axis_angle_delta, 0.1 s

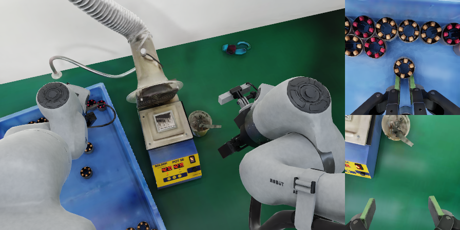R 459 -223 173, 23 5 -97, 25 -97 1, 90. L 706 207 18, 26 6 -96, 27 -96 2, 18. Camera 184 39 893, 49 -14 -86, -28 -96 0

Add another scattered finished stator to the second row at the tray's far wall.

right gripper: 9.0
left position: 2.6 1.6 0.6; rotation: 0.75 -0.51 -0.42 2.0; gripper: 1.8
